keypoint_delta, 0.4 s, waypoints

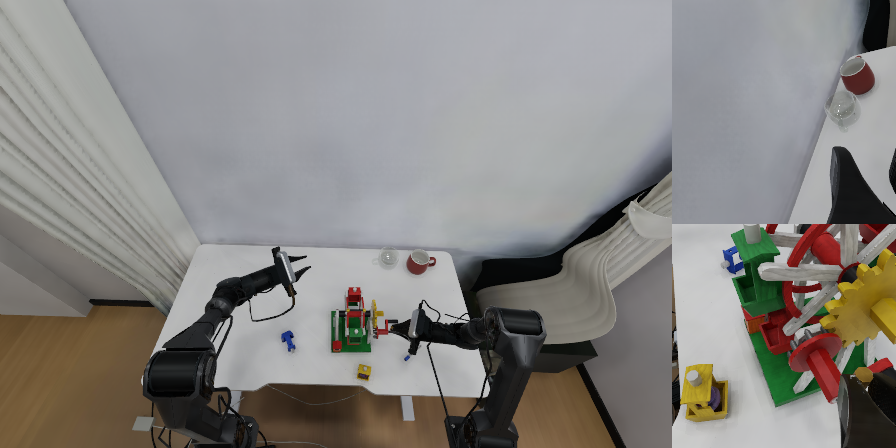R 219 943 360, -80 53 28, 33 0 94, 9. L -78 721 470, 77 27 58, 38 54 -75, 24. Camera 1103, 2 75 66, 100 -2 0

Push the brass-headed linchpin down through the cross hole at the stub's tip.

R502505502498492508492492492 L500500500502503496499498503
